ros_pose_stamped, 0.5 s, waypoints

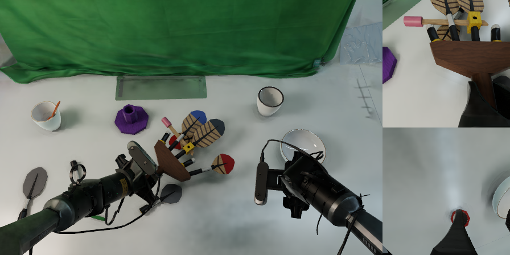R 274 -246 107, 26 -25 -93, 94 -13 30, 54. L 326 94 70, 51 -50 -70, -76 -64 -10, 22. Camera 12 15 824, 51 -2 -86, -1 -100 2
right_pose: {position: {x: 0.2740, y: -0.2463, z: 0.1073}, orientation: {x: 0.752, y: 0.632, z: 0.018, w: 0.184}}
right_gripper: {position: 0.0538}
left_pose: {position: {x: 0.3257, y: 0.0940, z: 0.0705}, orientation: {x: 0.828, y: -0.407, z: 0.367, w: 0.123}}
left_gripper: {position: 0.0219}

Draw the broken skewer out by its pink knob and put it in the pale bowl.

right_pose: {position: {x: 0.3056, y: -0.1289, z: 0.2058}, orientation: {x: 0.891, y: 0.346, z: 0.293, w: -0.031}}
right_gripper: {position: 0.0542}
left_pose: {position: {x: 0.2583, y: 0.0450, z: 0.1554}, orientation: {x: 0.731, y: -0.568, z: 0.376, w: -0.048}}
left_gripper: {position: 0.0000}
